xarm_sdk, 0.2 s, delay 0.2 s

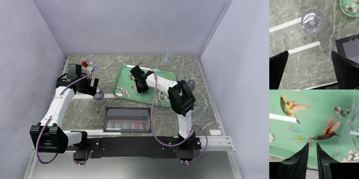R 355 -56 40, 39 5 -92, 23 -97 4, 15. L 290 276 168, 54 -16 -83, -29 -96 -1, 86. Camera -178 6 948, 52 -1 -86, -1 -100 1
right.set_servo_cartesian([354.6, -56.4, 39.7, 177.5, -22.7, 14.1])
right.set_gripper_position(143)
left.set_servo_cartesian([290.2, 275.6, 168.1, -179.1, -34.4, -17.6])
left.set_gripper_position(850)

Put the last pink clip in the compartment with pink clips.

right.set_servo_cartesian([355.2, -50.6, 34.3, 179.7, -22.7, 14.5])
right.set_gripper_position(131)
left.set_servo_cartesian([290.4, 275.5, 168.1, -179.2, -34.3, -17.6])
